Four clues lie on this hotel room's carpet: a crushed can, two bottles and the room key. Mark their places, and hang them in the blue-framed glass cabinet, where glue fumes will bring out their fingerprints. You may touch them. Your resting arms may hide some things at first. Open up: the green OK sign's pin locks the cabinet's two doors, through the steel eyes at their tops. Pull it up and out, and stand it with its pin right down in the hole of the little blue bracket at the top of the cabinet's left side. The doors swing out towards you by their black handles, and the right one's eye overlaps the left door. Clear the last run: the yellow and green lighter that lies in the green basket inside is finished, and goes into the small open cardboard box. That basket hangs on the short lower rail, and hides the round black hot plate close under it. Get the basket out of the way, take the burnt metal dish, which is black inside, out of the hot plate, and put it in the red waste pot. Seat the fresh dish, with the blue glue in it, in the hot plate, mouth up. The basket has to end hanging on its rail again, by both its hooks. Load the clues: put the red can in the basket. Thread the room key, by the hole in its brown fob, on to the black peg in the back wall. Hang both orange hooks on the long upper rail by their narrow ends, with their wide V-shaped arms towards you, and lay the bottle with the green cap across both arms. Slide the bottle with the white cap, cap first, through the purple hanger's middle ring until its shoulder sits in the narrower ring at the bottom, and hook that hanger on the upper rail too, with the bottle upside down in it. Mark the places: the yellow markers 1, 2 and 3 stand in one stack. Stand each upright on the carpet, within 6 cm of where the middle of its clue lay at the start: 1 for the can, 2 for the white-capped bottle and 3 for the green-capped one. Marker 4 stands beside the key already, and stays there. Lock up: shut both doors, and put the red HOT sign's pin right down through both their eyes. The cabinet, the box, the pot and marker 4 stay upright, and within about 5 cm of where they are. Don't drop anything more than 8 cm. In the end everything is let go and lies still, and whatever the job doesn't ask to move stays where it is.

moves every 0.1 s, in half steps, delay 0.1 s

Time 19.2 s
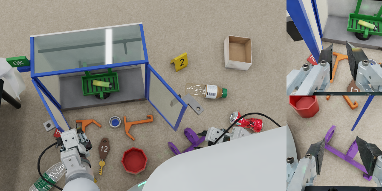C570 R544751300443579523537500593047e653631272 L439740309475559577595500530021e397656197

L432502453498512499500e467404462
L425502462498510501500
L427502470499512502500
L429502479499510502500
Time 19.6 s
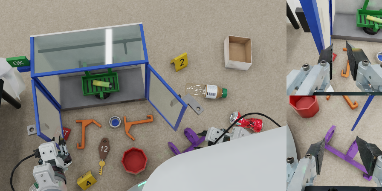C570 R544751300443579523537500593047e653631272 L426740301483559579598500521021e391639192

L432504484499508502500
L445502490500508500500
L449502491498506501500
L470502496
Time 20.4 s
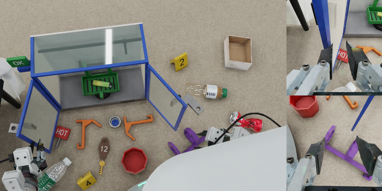C570 R544751300443579523537500593047e653631272 L414741299487560579599501516021e389629192

L550510507
L577524531502502499539
L584538551502502499539
L581552575504500499529
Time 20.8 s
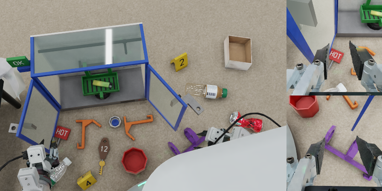C570 R544751300443579523537500593047e653631272 L426745304487559580599501515050e392642194

L574558588506500500510
L571564593
L568566595504500501500e573624544
L568564595506500502500e580614548
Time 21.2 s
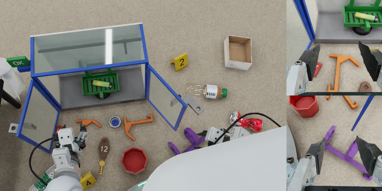C570 R544751300443579523537500593047e653631272 L443758322488556582599500514059e403666201

L567566592
L559560584501500502500
L555552574503502503500
L536540553
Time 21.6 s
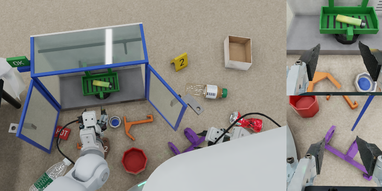C570 R544751300443579523537500593047e653631272 L456769339488554583599500514059e417683211

L526532536
L508516519e523516508
L505504505e511508497
L497502497
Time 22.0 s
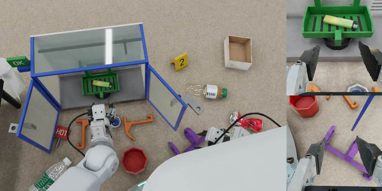C570 R544751300443579523537500593047e653631272 L459772344488553584599501514059e423688216

L501502498
hold
hold
L499510512500500500467
L499520529500500500467
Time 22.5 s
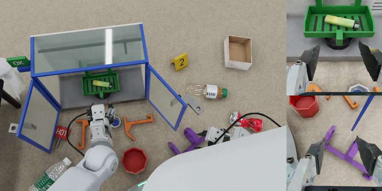C570 R544751300443579523537500593047e653631272 L459773344488554583599501514051e424689217

L495524542502500501475
L492524545502500501492
L490522537
L492516531
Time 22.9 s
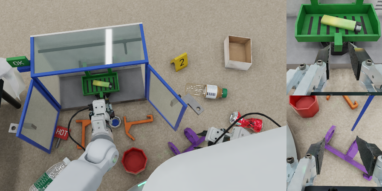C570 R544751300443579523537500593047e653631272 L459778352488553584599501513027e427690222

L493508517500500500473
L496502507500500500473
L499498504500500500483
L499498504500500500489
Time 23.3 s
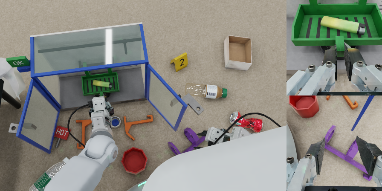C570 R544751300443579523537500593047e653631272 L458779354488553584599501513012e428691224

L499498504500500500489
L499498504500500500489
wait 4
L499482504
L499466504
L502460492
L505466481
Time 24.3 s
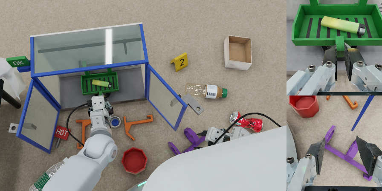C570 R544751300443579523537500593047e653632272 L458775354488554584599501513012e426690222

R479506503501508498500 L511480451
R455510505501514496500 L515486434502504499490
R413512500499520496500 L531494421501524498490
R395516505500526494500 L540502418501540498490
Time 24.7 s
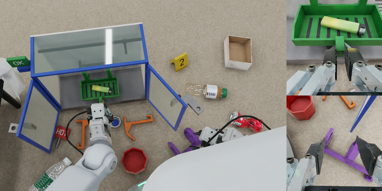C570 R538754302450581529547497588047e648643275 L461773341494554584600500506012e420686214

R370514505500530494500 L540502418500548500490e446454453
R367518508500532492500 L545506415500552500490e451454460
R361520509500534492500 L543506414500552500490
R367524510500534492500 L541508416500554500490
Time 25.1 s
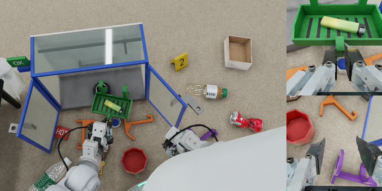C570 R513758304464584540566492575047e628670279 L469774324525553581596501470012e410677207

R382522508500530494500 L539506421500552500490
R400520511498528493500 L530504432502546501490
R431518509498520493500e394544509 L522504450502534501490
R448512507499514496500e422520521 L518504463500524500490
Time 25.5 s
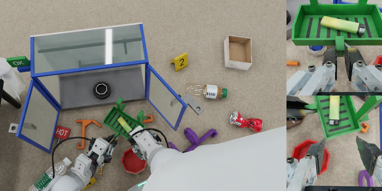C570 R493761305476586544579490561047e604688278 L477776309550553568581500441012e404670206

R479506509503506497500 L508500486500512500490
R489502501
L499496504
L501496504
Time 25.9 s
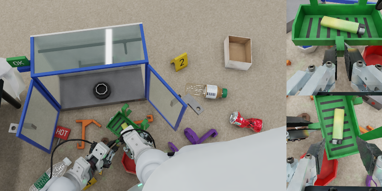C570 R490762306479586546580488559047e596690279 L478776307553554565578500437012e403669206

L501496504
L501496502
hold
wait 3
R493520511500504500485
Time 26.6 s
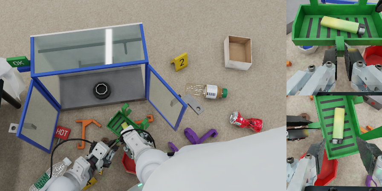C570 R490762306479586546580488559047e595691279 L478776307553553566578500437012e403669206

R489540520500508500485
R489554526498508499489
R490556528498508499500e474500512
R493546527500506500500e477496517
